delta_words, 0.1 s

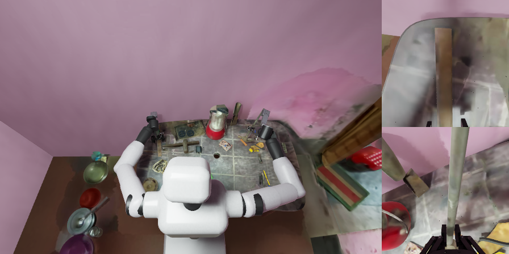R 389 1155 715, -4 83 56, 90 28 -34, 12. L -260 1258 691, -1 100 6, 99 0 14, 50. Camera 1294, -2 84 54, 100 2 0

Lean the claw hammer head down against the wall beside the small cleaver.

R right 20 up 3 away 32 tipaway 3 ccw 3 tipright 2 close 12 L left 1 down 3 tipaway 0 open 1
